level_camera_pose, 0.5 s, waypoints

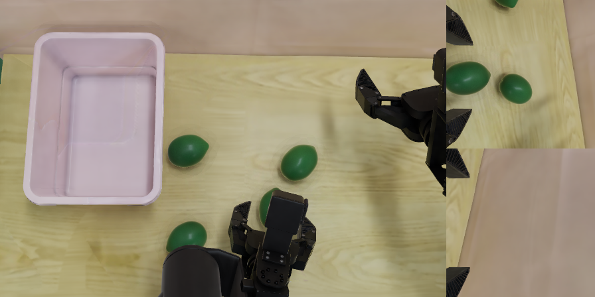R 266 781 311, -15 60 78, 98 -1 20, 108. L 85 896 91, 15 81 56, 97 -1 -25, 85. Camera 971, 0 98 22, 100 0 0
R566695328485560578598499520108 L521724273515581556597499475085

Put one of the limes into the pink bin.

L522737276509578562599500486085
